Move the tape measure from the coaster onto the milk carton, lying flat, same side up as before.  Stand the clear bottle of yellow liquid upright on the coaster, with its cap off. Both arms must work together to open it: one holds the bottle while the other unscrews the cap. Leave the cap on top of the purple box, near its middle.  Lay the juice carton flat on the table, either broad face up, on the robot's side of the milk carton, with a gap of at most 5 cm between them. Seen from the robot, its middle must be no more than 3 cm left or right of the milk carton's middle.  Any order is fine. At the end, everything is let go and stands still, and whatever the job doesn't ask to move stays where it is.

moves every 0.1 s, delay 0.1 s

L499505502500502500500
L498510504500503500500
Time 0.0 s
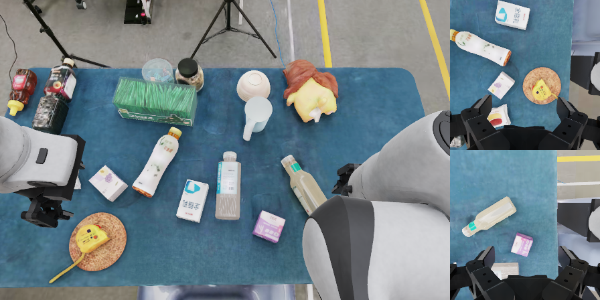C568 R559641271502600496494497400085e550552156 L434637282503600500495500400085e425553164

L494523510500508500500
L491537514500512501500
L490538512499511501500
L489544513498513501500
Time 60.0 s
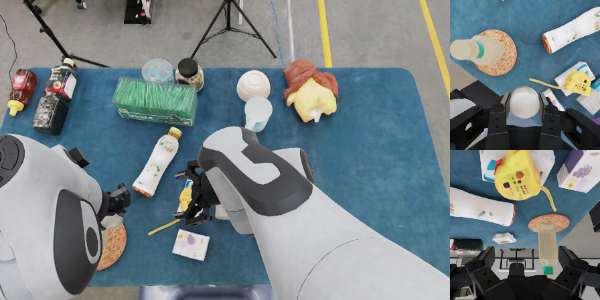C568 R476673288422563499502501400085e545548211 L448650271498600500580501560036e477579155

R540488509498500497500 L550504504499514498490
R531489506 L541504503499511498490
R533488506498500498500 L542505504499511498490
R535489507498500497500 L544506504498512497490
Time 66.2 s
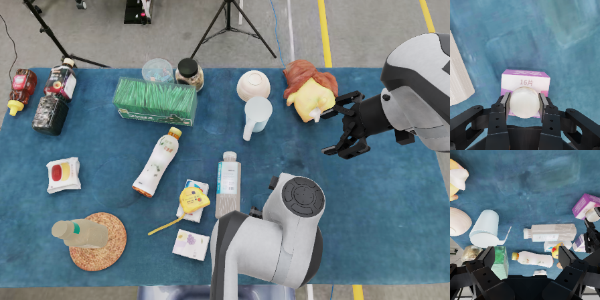C568 R563657322443582505491500400085e562551218 L536699274500600499594499465036e492579181

L499500500501500501534
L499500500501500501526
L499500500501500501518
L499500501501500501509
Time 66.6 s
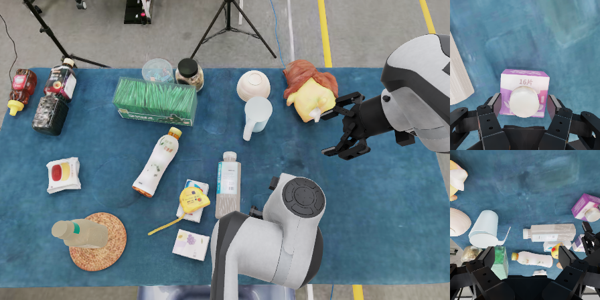C568 R563657321443582505491500400085e562550218 L536699273500600499593499464065e492579181

L498500501
L498500502
L498500502
L498500501
hold
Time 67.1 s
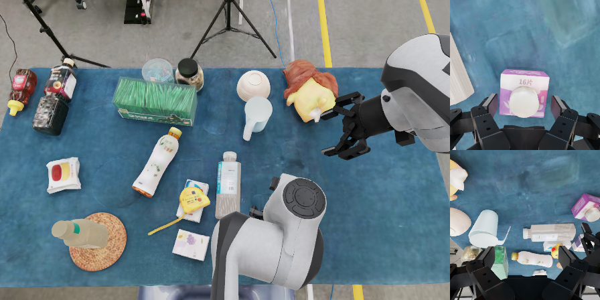C568 R563657321443582505491500400085e562550218 L536700274500600500593500464070e492579180

hold
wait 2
L499494500
L499488500
L498472503
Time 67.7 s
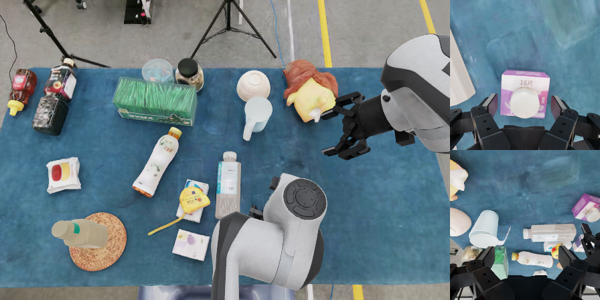C568 R563657321443582505491500400085e562550218 L536699274500600501593500464070e492579179

L495458504
L493448508
L492443509496499500500
L493454507495499499500
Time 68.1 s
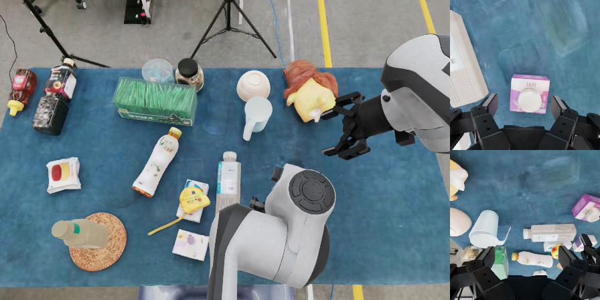C568 R563657321443582505491500400085e562550218 L535688278498600504593503464070e489577178

L495466505495499499500
L498482499495500499500
L499493495495500500500
L501498493496500500500
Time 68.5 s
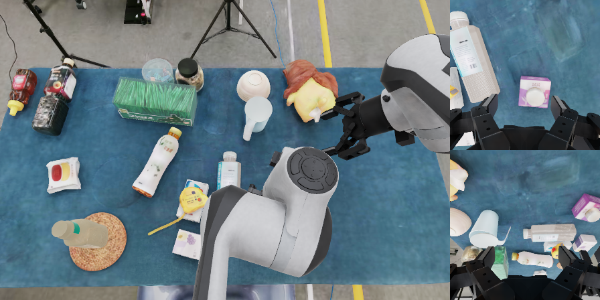C568 R563657321443582505491500400085e562550218 L533677282500600503593502464070e486573178

L501499493496500500500
L501499494496500500500
L500499494496500500500
L501499495496500500500
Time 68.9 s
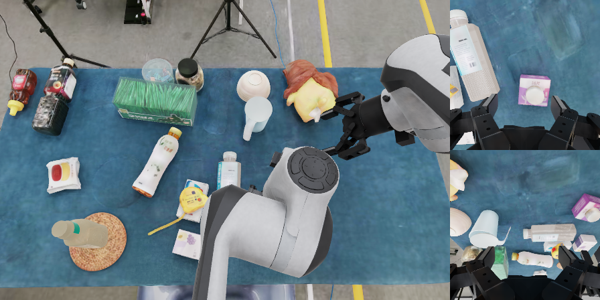C568 R563657321443582505491500400085e562550218 L533677281499600502593502464070e485572179

L502498497
L502499499
hold
L501501501
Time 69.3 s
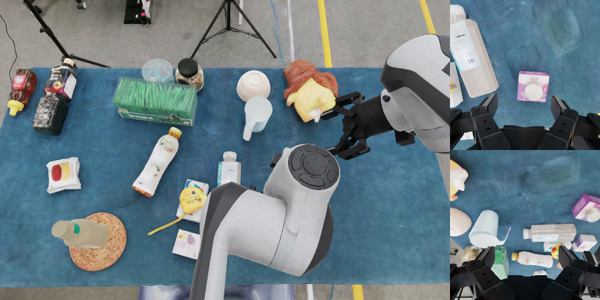C568 R563657321443582505491500400085e562550218 L534677280499600500593500464070e484571180

L500502501
hold
hold
hold
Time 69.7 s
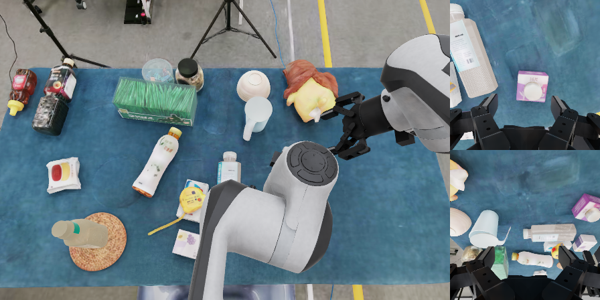C568 R563657321443582505491500400085e562550218 L534677280500600499593500464070e484570181

hold
hold
hold
hold
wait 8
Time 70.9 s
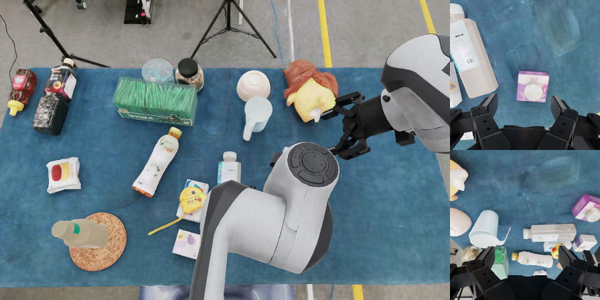C568 R563657321443582505491500400085e562550218 L534677280499600499593500464070e484571181

done
